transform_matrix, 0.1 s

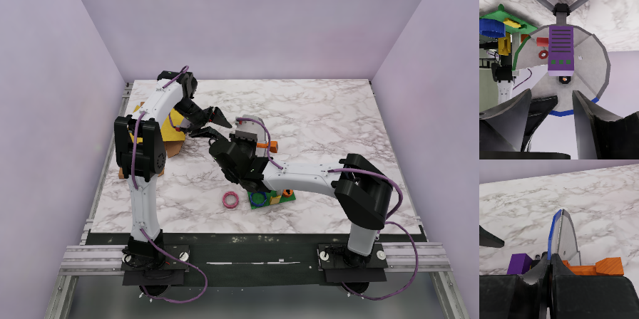R 347 13 185, 96 -23 -16, -23 -97 1, 3. L 378 93 155, -19 -63 -75, 95 -30 1, 48. Camera -107 49 848, 48 -1 -88, -1 -100 0
right matrix: 0.155 -0.230 0.961 0.347 -0.026 -0.973 -0.229 0.013 0.988 0.010 -0.157 0.185; gripper: 0.003
left matrix: 0.233 0.953 -0.194 0.378 0.715 -0.303 -0.630 0.093 -0.659 0.008 -0.752 0.155; gripper: 0.048

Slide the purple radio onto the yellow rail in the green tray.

right matrix: 0.163 -0.226 0.960 0.337 -0.014 -0.974 -0.227 0.010 0.987 0.024 -0.161 0.183; gripper: 0.000
left matrix: 0.234 0.953 -0.194 0.378 0.715 -0.304 -0.630 0.093 -0.659 0.009 -0.752 0.155
